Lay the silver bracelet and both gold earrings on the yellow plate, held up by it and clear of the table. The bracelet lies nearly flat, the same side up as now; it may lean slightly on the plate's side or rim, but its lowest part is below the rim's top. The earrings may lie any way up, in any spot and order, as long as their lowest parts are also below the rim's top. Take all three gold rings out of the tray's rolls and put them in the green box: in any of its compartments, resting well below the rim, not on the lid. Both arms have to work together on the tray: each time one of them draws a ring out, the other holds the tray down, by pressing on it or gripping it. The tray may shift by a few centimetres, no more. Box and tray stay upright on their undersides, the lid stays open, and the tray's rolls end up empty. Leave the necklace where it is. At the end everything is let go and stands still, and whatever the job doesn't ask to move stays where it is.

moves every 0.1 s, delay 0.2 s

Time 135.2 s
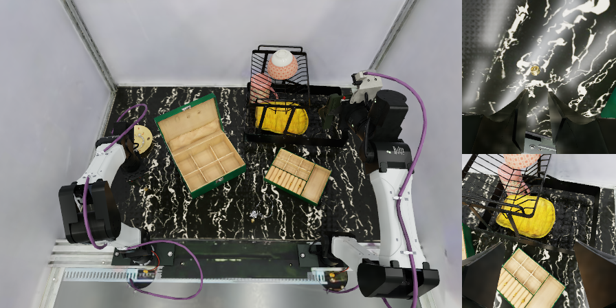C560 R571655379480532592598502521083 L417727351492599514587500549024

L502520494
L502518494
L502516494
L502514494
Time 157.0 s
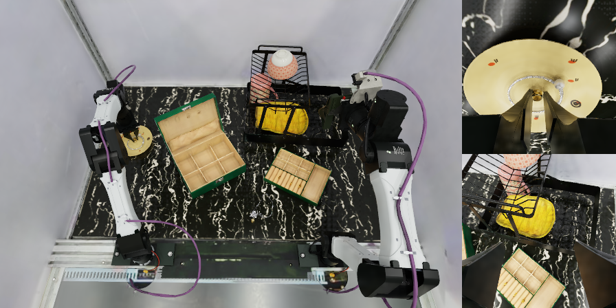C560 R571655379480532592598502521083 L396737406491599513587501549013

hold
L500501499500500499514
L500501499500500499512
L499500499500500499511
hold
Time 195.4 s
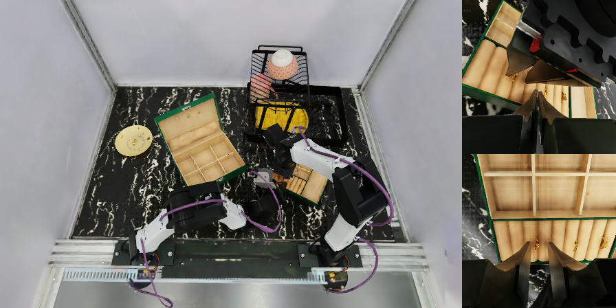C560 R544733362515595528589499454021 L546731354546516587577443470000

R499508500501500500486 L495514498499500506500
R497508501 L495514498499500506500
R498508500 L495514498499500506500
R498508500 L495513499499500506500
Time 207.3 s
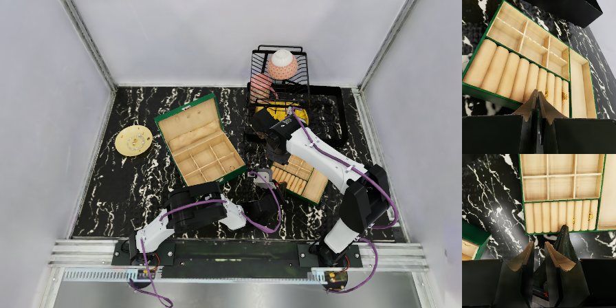C560 R540708364525588540587497451013 L546731353546516587576443470000

R519534489492495508506 L499505500
R515533490494496507500 L499505500
R511529492498496506500 L499505500
R506524495500496505500 L499505500
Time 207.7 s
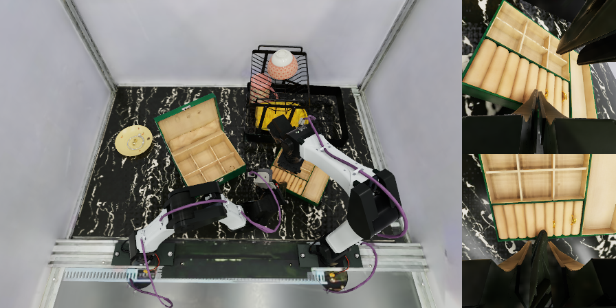C560 R549718359521593529587496452019 L546731353546516587576443470000

R504520497502497504500 L499505500
R504516499502498503500 L499505500
R503512500502499502500 L499505500
R503510501 L499505500
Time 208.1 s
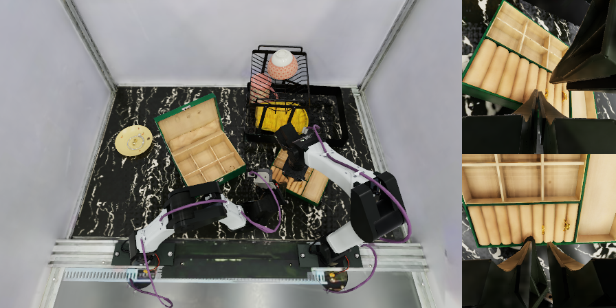C560 R552726356517595527589497454019 L546731353546516587576443470000

R502509502 L499505500
R502510501 L499505500
R502511500 L499505500
R503511500 L499505500
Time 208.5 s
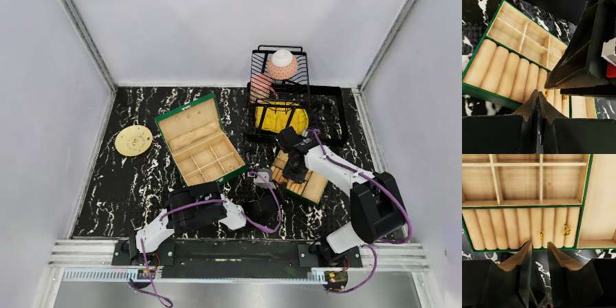C560 R552729355516595528589498454019 L546731353546516587576443470000

R503510500 L499505500
R502508500 L499505500
R502506500 L499505500
R502505500 L499505500
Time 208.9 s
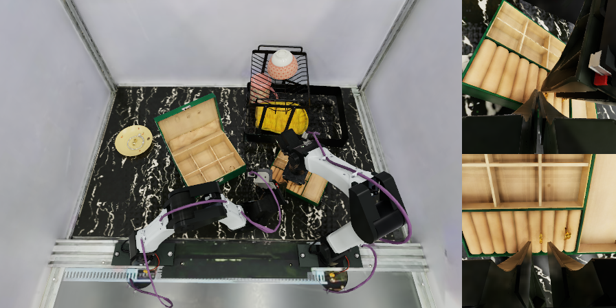C560 R553731355516595528589498454019 L546731353546516587576443470000

R502504499 L499505500
R502504499 L499505500
R502504499 L499505500
R502504499 L499505500
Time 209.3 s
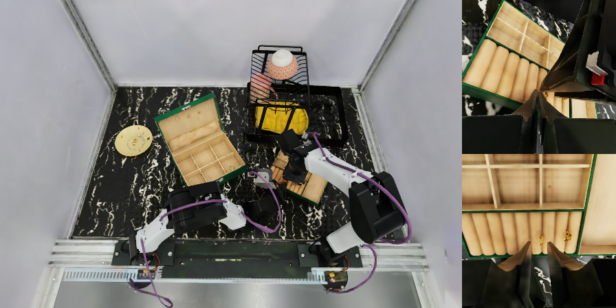C560 R553731355516594529589499454019 L546731353546516587576443470000

R502504499 L499505500
R501503499 L499505500
L499505500
L499505500
L499505500
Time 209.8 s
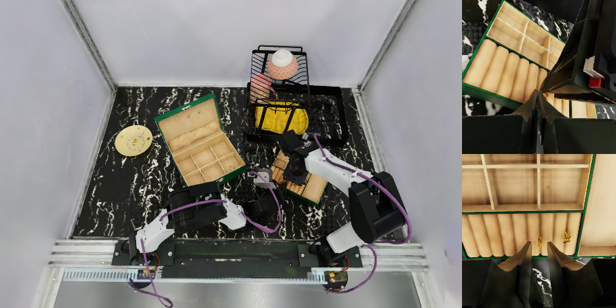C560 R553732355516595528589499454019 L546731353546516587576443470000

L499505500
R501502500 L499505500
R501504500 L499505500
R501507500 L499505500
R501508500 L499505500
R500509500 L499505500
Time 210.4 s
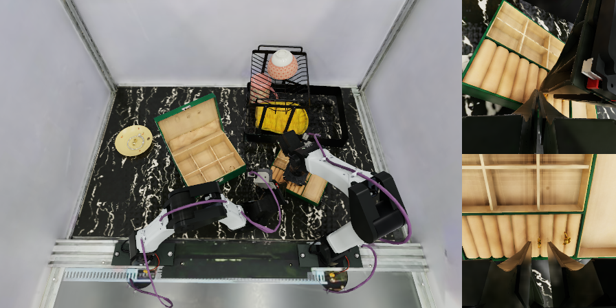C560 R553733355516595529589499454019 L546731353546516587576443470000

R500510500 L499505500
R500510500 L499505500
R500510500 L499505500
R500510500 L499505500
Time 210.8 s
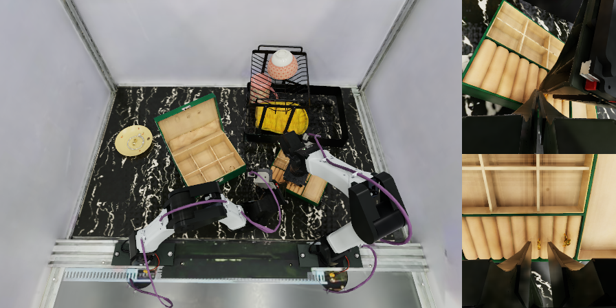C560 R553733355515594529589500455020 L546731353546516587576443470000

R500510500 L499505500
R500510500 L499505500
R500510500 L499505500
R500510500 L499505500
R500510500 L499505500
R500510500 L499505500
R500510500 L499505500
R500510500 L499505500
R500510500 L499505500
R500510500 L499505500
R500510500499500500480 L499505500
R500510500499500500480 L499505500
R499510500499501500485 L499505500
R499510499 L499505500
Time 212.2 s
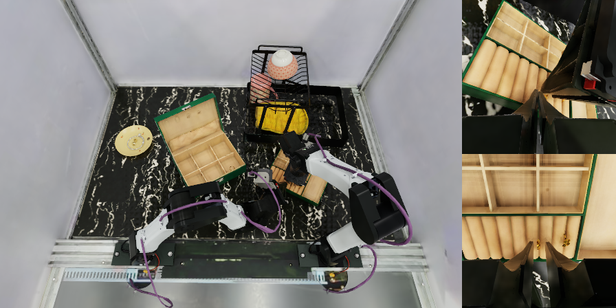C560 R554733355515594530589500455009 L546731353546516587576443470000

R500510499 L499505500
R499510499 L499505500
R499502499 L499505500
R499494499 L499505500
R499486499 L499505500
R499479499 L499505500
R499470500 L499505500
R499464500 L499505500
R500472499 L499505500
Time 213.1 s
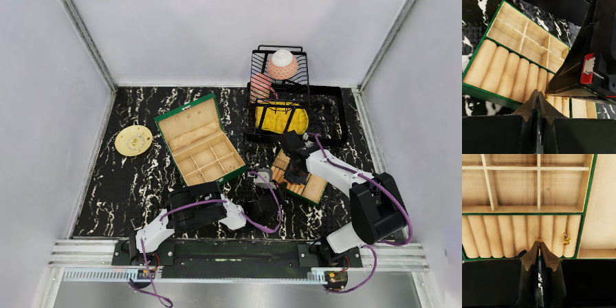C560 R553732355515594529589500455002 L546731353546516587577443470000

R500482498 L499505500
R501491496 L499505500
R501494497 L499505500
R500494499 L499505500
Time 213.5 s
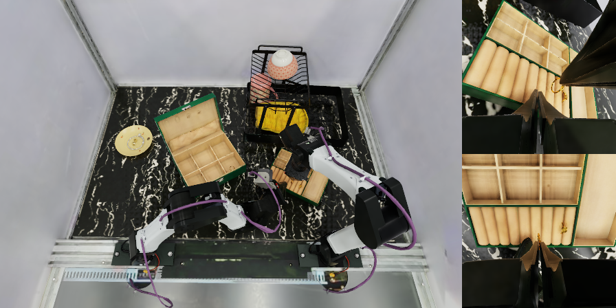C560 R553725356515594530589500455002 L546731353546516587577443470000

R499494501 L499505500
R499494501 L499505500
R499494501 L499505500
R499494501 L499505500
R499494501 L499505500
R499494501 L499505500
R499494501 L499505500
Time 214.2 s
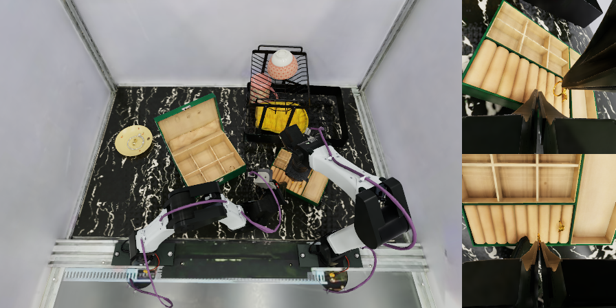C560 R554725355515595529589499455002 L546731353546516587577443470000

R499495501 L499505500
R500498501 L499505500
R500499500 L499505500
L499505500
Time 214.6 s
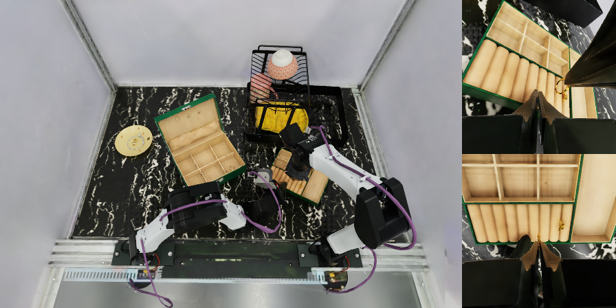C560 R553724355515595529589499455002 L546731353546516587577443470000

L499505500
R493487504 L499505500
R487475507 L499505500
R473461513504498499498 L499505500
R464457513505496496498 L499505500
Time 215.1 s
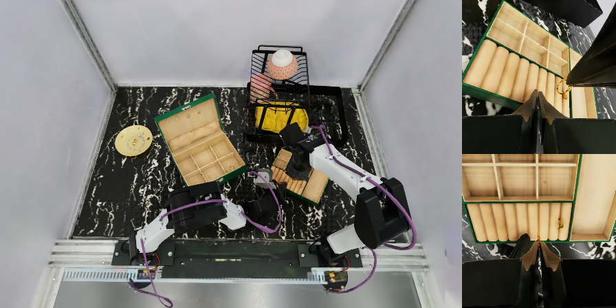C560 R553722356515595529589500455002 L546731353546516587577443470000

R456460511505495493498 L499505500
R457462512506496490498 L499505500
R461476510505498490498 L499505500
R465488508505499490498 L499505500
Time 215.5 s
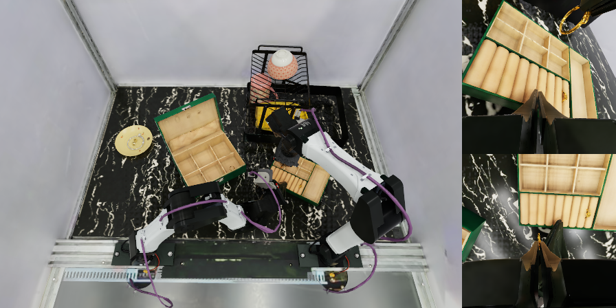C560 R539706362510592538592506460002 L546731353546516587577443470000

R467498506504500490498 L499505500
R466508506503500491498 L499505500
R463514507503500492498 L499505500
R463520507503500493498 L499505500
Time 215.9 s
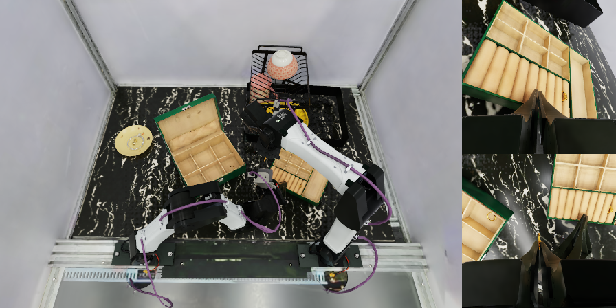C560 R525699365512589543593504465002 L546731353546516587577443470000

R476517505502501494498 L499505500
R475519505503501495498 L499505500
R474521505504501495498 L499505500
R465524506504500495498 L499505500
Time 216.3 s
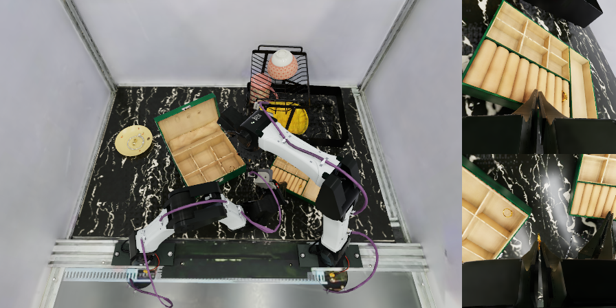C560 R514703366514589544594501466002 L546731353546516587577443470000

R472523504503499495498 L499505500
R474527507503499496498 L499505500
R478529511504500497498 L499505500
R471533516506500498498 L499505500
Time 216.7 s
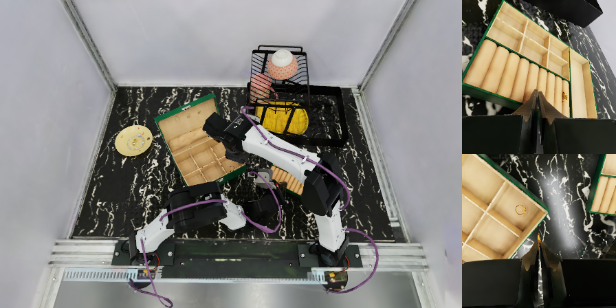C560 R504709366516588544595499468002 L546731353546516587577443470000

R474539519505500498498 L499505500
R480540519505499498498 L499505500
R488534519505500498498 L499505500
R492528519505500499498 L499505500
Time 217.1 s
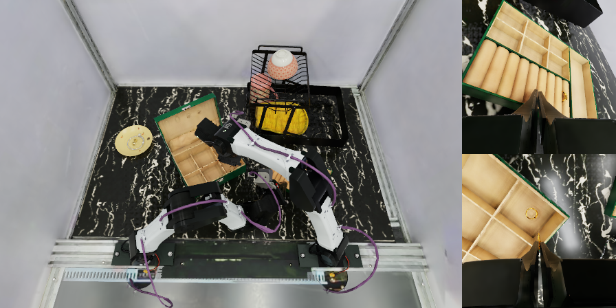C560 R498718369517588544595498468002 L546731353546516587577443470000

R496527516504500498498 L499505500
R499524512503500497498 L499505500
R502524510502500496498 L499505500
R505524509502500495498 L499505500
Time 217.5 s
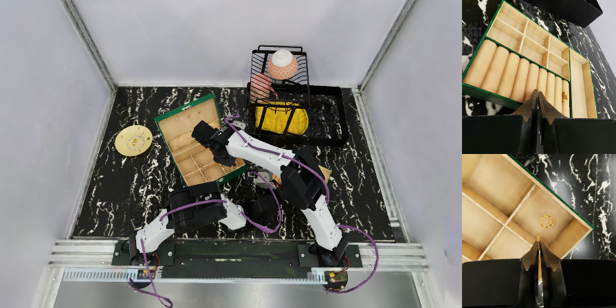C560 R494724372514587547595502468002 L546731353546516587577443470000

R507525508501500495498 L499505500
R508526507501500494498 L499505500
R508526507501499494498 L499505500
R508525507501499494498 L499505500
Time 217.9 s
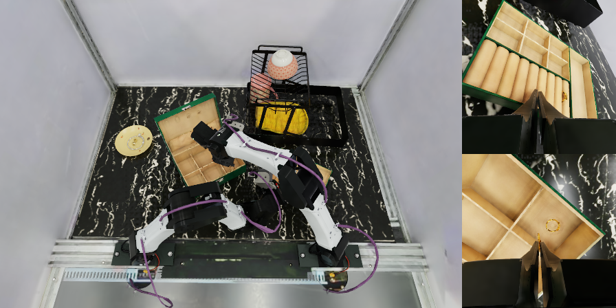C560 R493726373513587547595503468002 L546731353546516587577443470000

R508523506501499494498 L499505500
R508520506501499494498 L499505500
R509518505501500494498 L499505500
R509517504501500494498 L499505500
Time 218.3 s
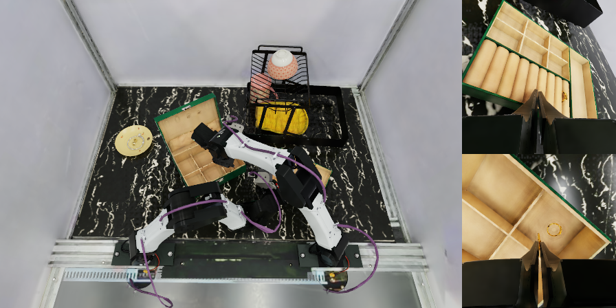C560 R493729374513587548595503468002 L546731353546516587577443470000

R510517504501500494498 L499505500
R510517504501500494498 L499505500
R510516504501500494498 L499505500
R510516504501500494498 L499505500
R509515504501500494498 L499505500
